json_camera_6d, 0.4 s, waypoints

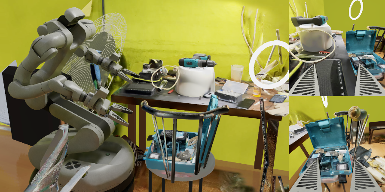R -83 114 1672, 89 44 11, -14 50 -85, 101. L -63 -110 2104, 87 48 -14, -32 31 -90, 119. Camera 932, 0 -94 -34
{"right": {"position": [-0.083, 0.114, 1.672], "rotation": [0.426, -0.749, -0.508, -0.141, 0.499, -0.855], "gripper": 0.101}, "left": {"position": [-0.063, -0.110, 2.104], "rotation": [0.385, -0.820, -0.423, -0.317, 0.313, -0.895], "gripper": 0.119}}

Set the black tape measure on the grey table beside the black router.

{"right": {"position": [0.046, 0.120, 1.727], "rotation": [0.727, -0.652, -0.215, 0.118, 0.428, -0.896], "gripper": 0.097}, "left": {"position": [-0.063, -0.110, 2.104], "rotation": [0.385, -0.820, -0.423, -0.317, 0.313, -0.895], "gripper": 0.119}}
